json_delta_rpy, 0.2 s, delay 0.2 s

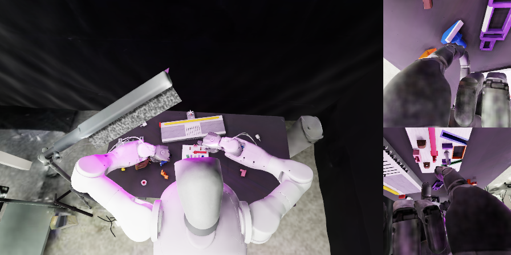R 400 -30 124, 12 26 -96, -67 -69 -27, 23, tips -43 -79 197, -42 -110 197, -26 -79 97, -5 -80 91, 14 -85 82. L 336 218 47, 4 11 -99, 29 -95 -9, 0, tips -34 99 184, -37 105 187, -22 83 95, -3 85 90, 15 90 78. Camera 7 29 1301, 40 1 -91, 1 -100 -1

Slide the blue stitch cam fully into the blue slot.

{"right": {"grip": 0.25}, "left": {"position": {"x": -0.3, "y": 0.4, "z": -2.9}, "rotation": {"roll": -0.5, "pitch": -0.1, "yaw": -0.3}, "grip": 0.34, "thumb": {"thumb_x": -4.8, "thumb_y": -9.4, "thumb_z": 4.8}, "index": {"index_x": -3.3, "index_y": 10.5, "index_z": 4.2}}}
